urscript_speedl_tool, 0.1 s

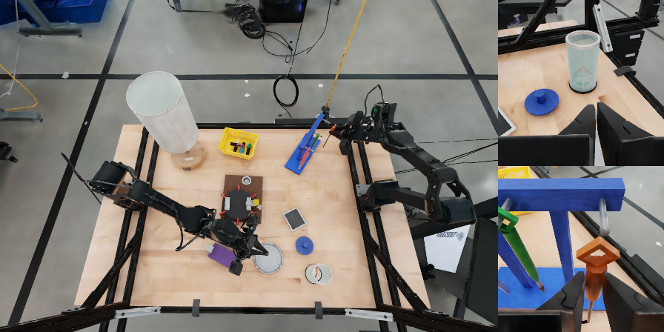R 322 781 503, -71 54 44, 54 1 84, 12. L 45 784 59, 86 40 -33, -35 -1 -94, 0. Camera 932, -1 91 41, 100 1 0

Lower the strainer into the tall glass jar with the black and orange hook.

speedl(in_tool([-0.004, 0.013, 0.007, -0.04, -0.02, 0.04]), a=5) # right
rq_move(255) # right
speedl(in_tool([0.000, 0.000, 0.000, 0.00, 0.00, 0.00]), a=5) # left
rq_move(255) # left
